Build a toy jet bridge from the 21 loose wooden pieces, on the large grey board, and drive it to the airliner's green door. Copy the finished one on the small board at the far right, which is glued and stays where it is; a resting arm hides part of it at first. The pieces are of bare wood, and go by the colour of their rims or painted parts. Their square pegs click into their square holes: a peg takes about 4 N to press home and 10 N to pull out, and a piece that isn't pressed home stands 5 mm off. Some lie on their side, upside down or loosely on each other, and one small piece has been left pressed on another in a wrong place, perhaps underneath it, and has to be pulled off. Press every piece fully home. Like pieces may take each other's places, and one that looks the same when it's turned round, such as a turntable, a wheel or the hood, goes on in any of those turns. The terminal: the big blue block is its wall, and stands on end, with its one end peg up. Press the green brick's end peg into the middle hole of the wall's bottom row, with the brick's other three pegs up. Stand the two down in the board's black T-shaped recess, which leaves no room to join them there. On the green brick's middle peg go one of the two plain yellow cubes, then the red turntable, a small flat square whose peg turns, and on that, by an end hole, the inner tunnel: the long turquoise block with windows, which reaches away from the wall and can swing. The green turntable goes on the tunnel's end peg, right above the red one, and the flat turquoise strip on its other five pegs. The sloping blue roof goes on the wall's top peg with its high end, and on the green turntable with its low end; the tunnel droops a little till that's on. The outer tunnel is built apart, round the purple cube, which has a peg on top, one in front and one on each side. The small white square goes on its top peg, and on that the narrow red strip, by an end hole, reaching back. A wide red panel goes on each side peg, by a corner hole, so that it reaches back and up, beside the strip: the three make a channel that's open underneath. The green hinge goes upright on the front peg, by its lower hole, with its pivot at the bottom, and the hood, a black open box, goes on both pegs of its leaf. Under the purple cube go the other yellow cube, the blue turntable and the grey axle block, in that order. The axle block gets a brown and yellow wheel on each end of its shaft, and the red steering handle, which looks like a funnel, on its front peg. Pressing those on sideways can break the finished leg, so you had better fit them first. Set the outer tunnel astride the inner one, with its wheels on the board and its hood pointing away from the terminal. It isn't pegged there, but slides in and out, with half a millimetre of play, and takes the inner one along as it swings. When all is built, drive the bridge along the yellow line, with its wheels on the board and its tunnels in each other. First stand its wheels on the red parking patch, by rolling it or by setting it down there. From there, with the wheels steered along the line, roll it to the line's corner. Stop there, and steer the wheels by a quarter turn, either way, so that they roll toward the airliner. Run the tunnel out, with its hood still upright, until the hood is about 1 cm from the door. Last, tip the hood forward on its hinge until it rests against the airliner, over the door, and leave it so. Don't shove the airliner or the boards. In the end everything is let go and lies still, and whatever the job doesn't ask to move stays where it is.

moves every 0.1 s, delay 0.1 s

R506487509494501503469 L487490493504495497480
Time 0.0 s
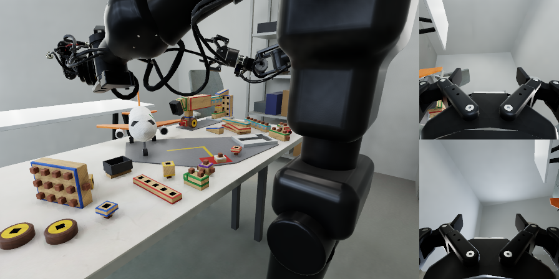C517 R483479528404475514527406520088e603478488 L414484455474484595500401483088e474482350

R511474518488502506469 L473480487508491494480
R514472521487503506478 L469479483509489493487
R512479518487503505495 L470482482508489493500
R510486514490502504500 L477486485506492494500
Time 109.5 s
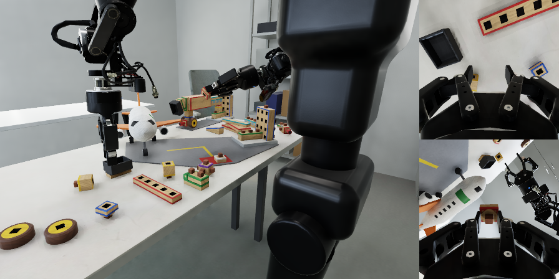C517 R491518440408528474493555583031e612485484 L439556386494600496550500413056e474445373

L475503503497506509500
L476503502497506508500
L483503502498504506500
L488505502498503505500e505509509
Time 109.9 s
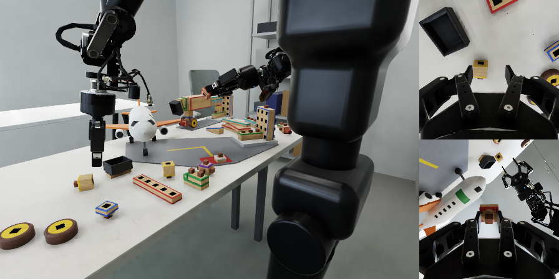C517 R491518440408528474493555583031e612485484 L430558387483598495543502410056e475448375

L490506502498503505500e505510509
L492506502498503504500
L492505501499502503500
L492505500499502503500
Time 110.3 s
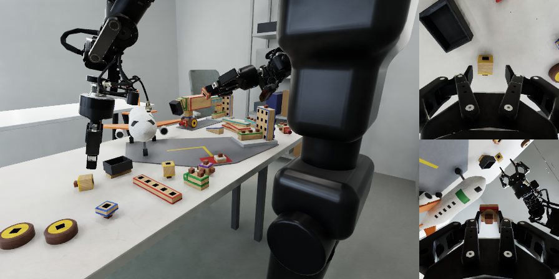C517 R491518440408528474493555583031e612485484 L426560388477597494539503408056e476452377

L493505501499502503500
L493504501499502503500
L494503501
L496502500
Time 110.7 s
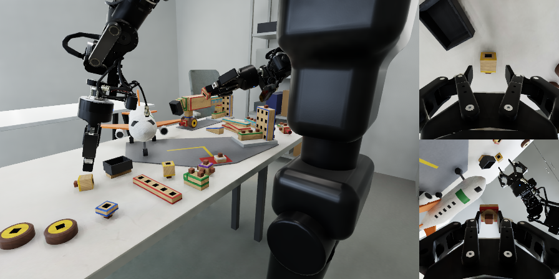C517 R491518440408528474493555583031e612485484 L424561389474596494538504407056e477454377

L498501500
hold
hold
hold
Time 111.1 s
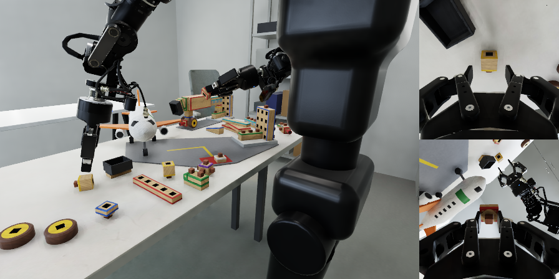C517 R491518440408528474493555583031e612485484 L423561389474596493537504407056e477456377

L499510499
L498516499
L500517498
L499514499
L499512499
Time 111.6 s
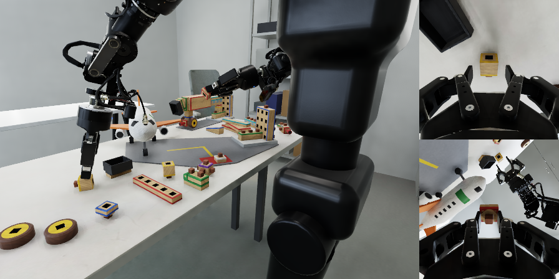C517 R491518440408528474493555583031e612485484 L422567388474596493537504407056e477461376

L500510500
L500509500
L500506500
L500506499
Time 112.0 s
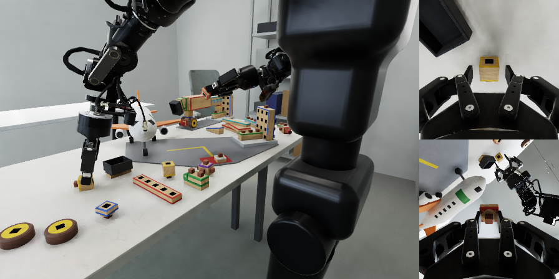C517 R491518440408528474493555583031e612485484 L422570388474596493537503407056e477467375

L499506500
L500508500
L500505500500501500460
L501503500500501500460
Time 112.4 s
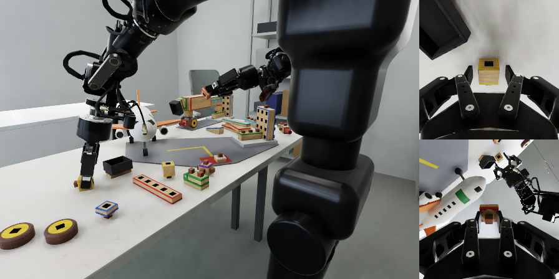C517 R491518440408528474493555583031e612485484 L422573388474596493537503407045e478470374

L500500501500500500460
L500500500500500500468
L499500500500500501468
L500500500500500500468
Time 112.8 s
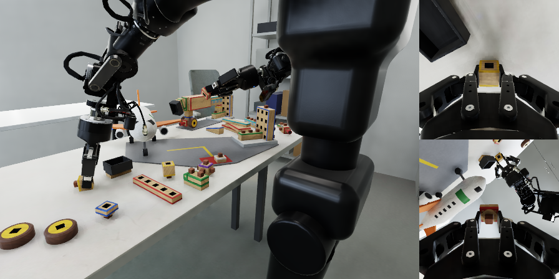C517 R491518440408528474493555583031e612485484 L422573388474596493537504407032e478470374

hold
hold
hold
hold
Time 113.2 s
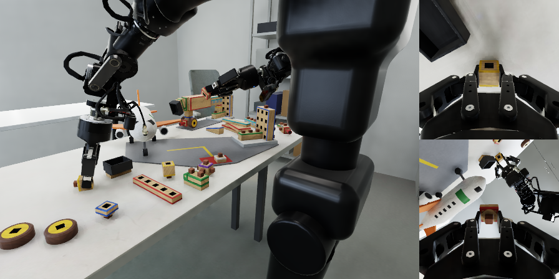C517 R491518440408528474493555583031e612485484 L423572388475596493537503407032e477466375

R497501498 L501485501501498500490
R495502497 L502470502502497499490
R496501498 L498470502
R498500500 L502481504505492499490
L511489506508486496490
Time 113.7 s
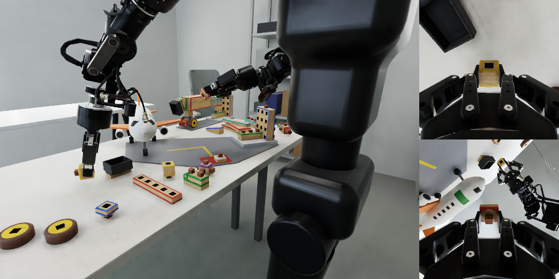C517 R490519439408528474493555583031e611486484 L424564389477597495543506410032e476458376

L513489509510484495490
L512490508510484495490
L512491508509484495490
L511492508509484495490
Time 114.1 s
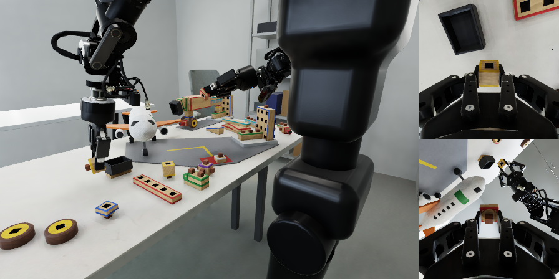C517 R490519439408528474493555583031e611486484 L430561394484599505563514423032e474451373

L512492509508484494490
L512492508508483494490
L512493509508483494490
L511493508507483494490
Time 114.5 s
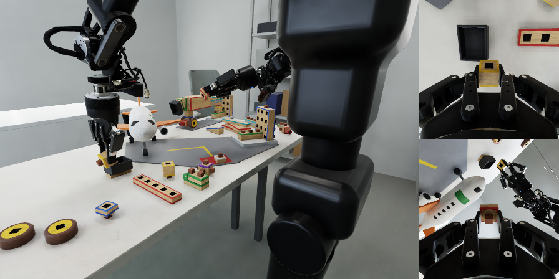C517 R490519440408528474493555583031e611486484 L436558399491599513580515442032e472447370

L511493508507483494490
L511493508507483494490
L511493508506483493490
L511493509506483493490
